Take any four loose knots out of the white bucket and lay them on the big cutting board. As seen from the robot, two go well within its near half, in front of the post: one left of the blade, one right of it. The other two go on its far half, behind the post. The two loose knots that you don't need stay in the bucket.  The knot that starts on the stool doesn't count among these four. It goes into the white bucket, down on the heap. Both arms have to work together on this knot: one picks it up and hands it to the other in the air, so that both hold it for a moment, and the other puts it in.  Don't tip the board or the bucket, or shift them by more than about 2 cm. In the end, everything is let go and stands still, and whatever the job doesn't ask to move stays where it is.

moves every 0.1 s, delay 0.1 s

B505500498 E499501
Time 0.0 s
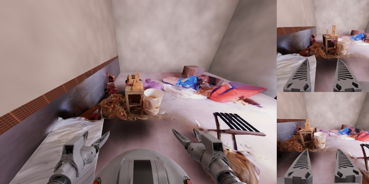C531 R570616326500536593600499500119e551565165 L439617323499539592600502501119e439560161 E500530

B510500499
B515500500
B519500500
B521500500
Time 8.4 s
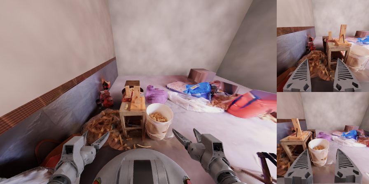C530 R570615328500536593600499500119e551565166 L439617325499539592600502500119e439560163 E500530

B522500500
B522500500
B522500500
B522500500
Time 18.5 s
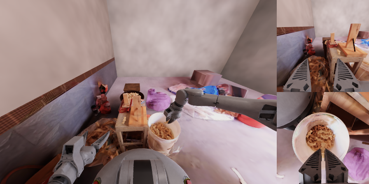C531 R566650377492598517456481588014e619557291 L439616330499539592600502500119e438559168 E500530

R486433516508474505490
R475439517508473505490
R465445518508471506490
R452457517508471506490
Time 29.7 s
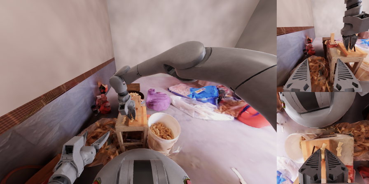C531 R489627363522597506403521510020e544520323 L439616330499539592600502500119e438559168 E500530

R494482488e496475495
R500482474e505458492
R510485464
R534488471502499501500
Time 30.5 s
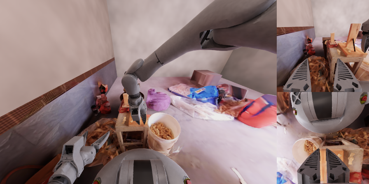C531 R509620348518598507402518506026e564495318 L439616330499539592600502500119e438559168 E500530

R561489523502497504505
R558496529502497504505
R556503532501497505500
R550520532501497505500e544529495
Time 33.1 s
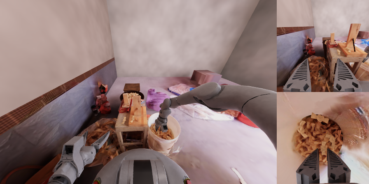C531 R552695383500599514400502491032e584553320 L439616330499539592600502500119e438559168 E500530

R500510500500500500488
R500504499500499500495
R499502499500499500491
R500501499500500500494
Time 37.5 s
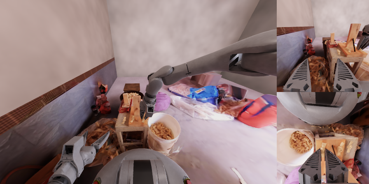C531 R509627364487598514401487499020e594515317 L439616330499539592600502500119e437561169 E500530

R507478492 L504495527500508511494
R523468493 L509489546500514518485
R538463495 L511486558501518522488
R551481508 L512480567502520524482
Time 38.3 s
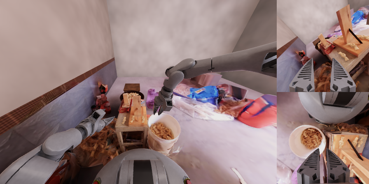C531 R537621370487598515401488494030e609518307 L446611367516545588577550460077e398585218 E500530

R523562507495486497500 L516485543502521529487
R512567502495486497500 L512492523498524526490
R505568500496487497500e479546516 L506491512496525524500
R499569496496487498500e476549514 L509499501494526523494
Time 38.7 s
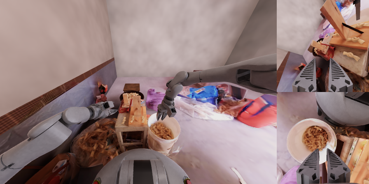C531 R546645375489599510403492475033e604531313 L453609380526555579538570439057e382567247 E500530

R497573490495487498500 L509500498494527522500
R492570489495487497500 L508500496494525521494
R487566489496487498500 L507498496495523520500
R488554488497489498500 L506493498496523519494e503490531
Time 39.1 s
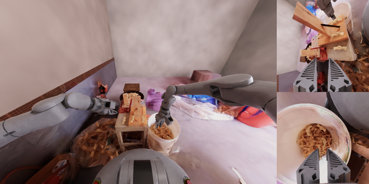C531 R546672375492600504409494458033e593547317 L458613376533573560492566425048e378547259 E500530

R491542489497492498500 L506486502498522518500e506508533
R493522495498496499500 L514489500497523518494
R496507497 L515490500497525519500
Re502504498 L514487504498525515500
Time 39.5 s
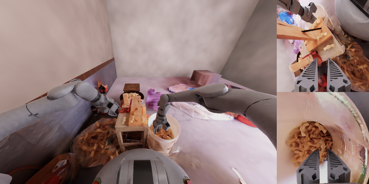C531 R543686372494600500414494450033e584556319 L461616371528587541450549429040e380545273 E500530

Re503504498 L512490505498523512500e510464536
R502501498 L506487508499521510500
L504482511500521509500
L507488507499524510500
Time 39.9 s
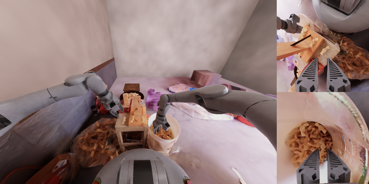C531 R543686372494600500414495450033e584557318 L465619369523594525422533447039e385537288 E500530

L509489507498526510500
L511491507497528511500
L512493507497530512500
L514495505496530512500
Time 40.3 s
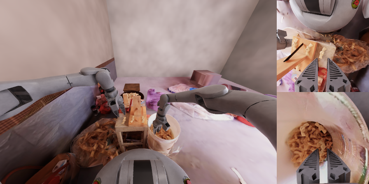C531 R543686372494600500414495450033e584557318 L467621368514599509404516479039e396523303 E500530

L515497504496529512500e558469536
L512498503497522509500
L511496503499515505500
L505499500499507502500
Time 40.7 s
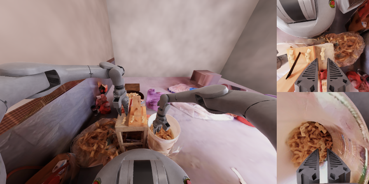C531 R543686372494600500414495450033e584557318 L471621369502600501401502512039e414514316 E500530

Le508492502
Le505493500
L502496502
L502498501
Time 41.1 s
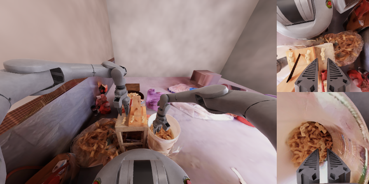C531 R543686372494600500414495450033e584558318 L471622368500600500401500516039e418512317 E500530

L502498500
L502499500
L502499500
L502499500
L502499499
L502499499
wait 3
R499510500 L501509500500500498500
R498520499 L501519500499500495500
R496524498 L497525499499500496500
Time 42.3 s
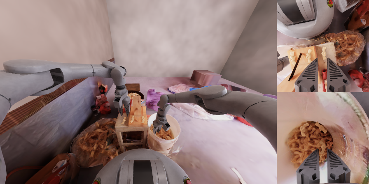C531 R543688372494600500414495450033e583559318 L473623369503600500401503516039e418513317 E500530

R497523498 L496523499499500497500e501502501
R498519499501499500489 L498519499499500498485e506496502
R498516498501499500489 L499510504501500500485
R499510498500500500486 L499505504501500501486
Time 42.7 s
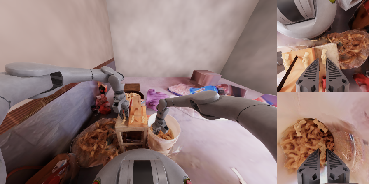C531 R542696372493600501414495450025e579564317 L473631368508600498402508516026e417515317 E500530

R499504499500500500493 L498504502500500501493
L497503501
L497503500
L497503500
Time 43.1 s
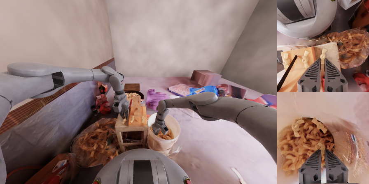C531 R542698371493600500414494450015e578565317 L473632369508600499402508516015e418515318 E500530

L497503500
R501501500500499500493 L497502500500500501494
R501500500500500500493 L497502500500500501494
R500500501500500500493 L498502500500500501495
L498502500500500501496
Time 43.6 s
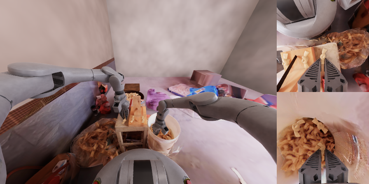C531 R542698371493600500414494449015e578565317 L473632369508600498402508517013e418515318 E500530

L498501500
R500490499 L497490500
R501479499 L497479500
R504459503 L497469498500498492490
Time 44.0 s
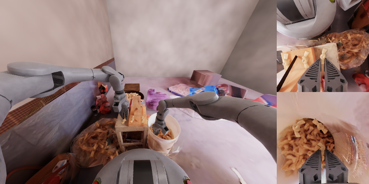C531 R542696371494600500414495449014e580563317 L472630368507600498402507516013e417514317 E500530

R505445506 L495466495499496484490e466486478
R508436510 L494473494498493475504e452501470
R509432511 L495478495498491468500
R507430513501503502490 L490488492497491469500
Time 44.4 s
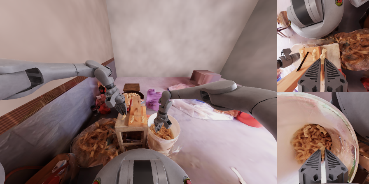C531 R545676371494600499414494449014e588551319 L474617367535594499407535511013e405512309 E500530

R504430513501504503490e516467499 L487495489495491473490
R501430513501507505490 L490499491496494481490
R498431512500510507490 L492503493497496489504
R493432515501512508490 L496503495498498495500
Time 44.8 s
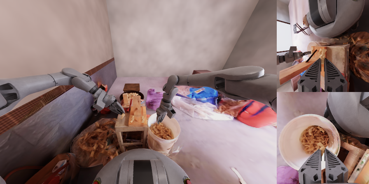C531 R546650375488599500411489456014e595538318 L471613365565576500424565501013e392522299 E500530

R489432517501512508490 L496504498
R479436520501512509490 L498502500
R472442521501514510490 L499501500500500500490
R458457523502515510490
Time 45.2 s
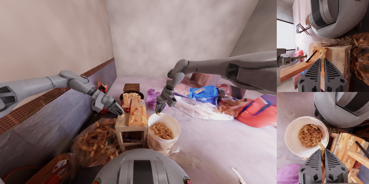C531 R538625380476597502407477473014e597528317 L471613364567574500426567499013e391523298 E500530

R449468527502515510490 L498502500500500501504
R449489522501511508490 L498502500e501493501
R454506518501509506490 L498502500e501492501
R466522509500505503490 L500496505
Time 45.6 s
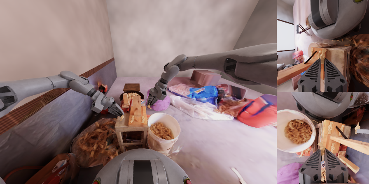C531 R519615390464593510407465490014e593525319 L470614362567574499426567499013e391523298 E500530

R477529504 L500498504501500500490
R486524502 L499501502
R490516501 L499501501501500500504
R494507501
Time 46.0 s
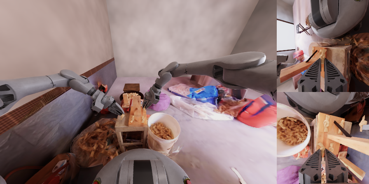C531 R511625391464593510407464493014e589529321 L471613364567574500426567499013e392521298 E500530

R496501501 Le501496500
R497498501 L499502501e501496501
R497498501 L499498504
R497498501 L500499503500499501490
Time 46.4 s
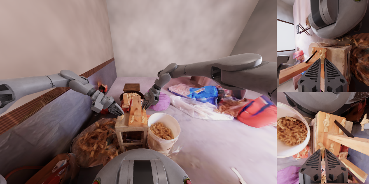C531 R511626392464593510407464493014e588531322 L470614363568574500426568499013e391521298 E500530

R497498501 L500500503
R497499500 L500499502501500500504
R497499500 L500499502
R498498500
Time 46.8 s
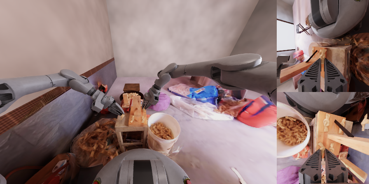C531 R511626392464593510407464493014e588531322 L471613363567574500426567499013e392520298 E500530

R498498500 L499502501
R497498500 L499502501
R497498500 L499501501
R498498500 L499501501
R498498501 L499501501
R498498501 L499501501
R498498501 L499501501
R498498500
R498498500
R498498501
R498498501
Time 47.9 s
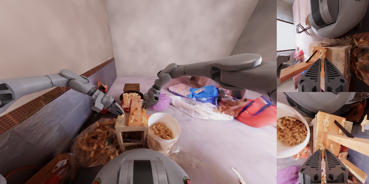C531 R511626391464593510407464493014e588531322 L471613363567574500426567500013e392520298 E500530

R498498501 L499501500500500500490
R498498501 L499501500500500500504
R498498501
R498498501
R498498501
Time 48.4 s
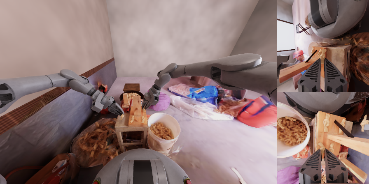C531 R511626392464593510407464493013e588531322 L470614364567574501426567500013e392521298 E500530

R498498500500500501515
R499498500500500500515
R503489498500500500513
R506480496 L500499500500500500490
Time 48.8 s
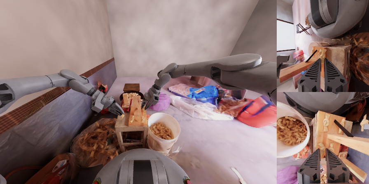C531 R511626392464593510407464493025e589530321 L470614364567574501426567500013e391521298 E500530

R509474485500500503500 L500499500500500500504
R511473474501501505500
R511479464501503507500
R509485458501503508500
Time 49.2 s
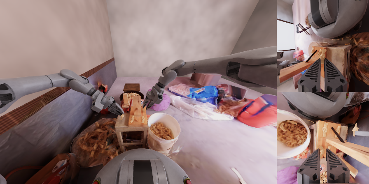C531 R514618383460591511409460493027e600526315 L470614364567574501426567500013e392521298 E500530

R509487451502503509505
R508486447503504510505e552519443
R490485449502505513505e542526446
R474488451502505515500
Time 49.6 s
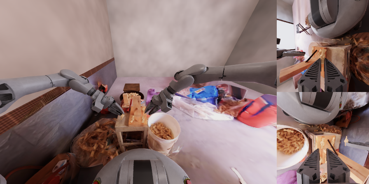C531 R515613363449585515414449495031e619528298 L470614364567574501426567500013e392521298 E500530

R454491471502505514500
R441492489501504513500
R437496497501503511500
R436497499501502510500
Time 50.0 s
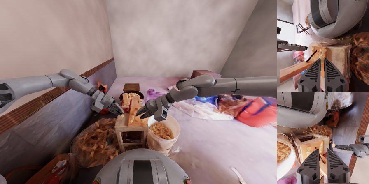C531 R496609354435573521425433499032e623535291 L470613364567574501426567500013e391520298 E500530

R448498498501501508505e483518523
R459499497500501506505e485519518
R480506494499501503500
R492503496
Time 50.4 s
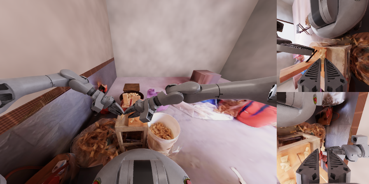C531 R478607354428565524433426499035e617539299 L470613364567574501426567500013e391520298 E500530

R498500499
hold
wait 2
R492506502
R485512505
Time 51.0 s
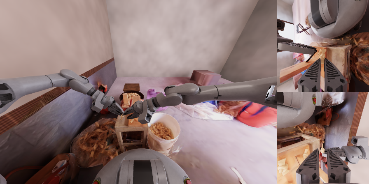C531 R476608354428565524433426499036e616541301 L470613364567574501426567500013e392520298 E500530

R483515505
R484514504
R486512503499500500487
R488510502499500500487
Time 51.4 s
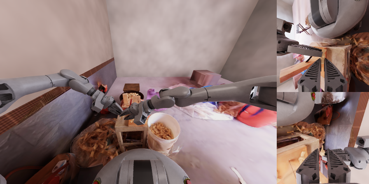C531 R470613356428565524433426499032e612543305 L470613364567574501426567500013e391520298 E500530

R493505501500500500488
R496500499500499500495
R498498499500499500491
R498498499500500501493 L502500499
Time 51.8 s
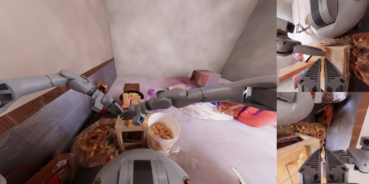C531 R468616356428565524433426500018e610544307 L470614364567574501426567499013e391520298 E500530

R498498499500500501490 L502499499
R498497499500500501490 L502499499
R498497499500499500491 L502499499
R498498499 L502499500
